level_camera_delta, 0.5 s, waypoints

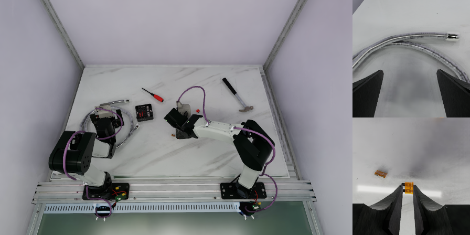R 41 901 433, -4 85 53, 100 0 8, 17. L -334 881 523, -27 21 94, 96 6 26, 84. Camera 945, 1 86 50, 100 -1 0

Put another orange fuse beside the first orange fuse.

R504516508506508499483 L500500500
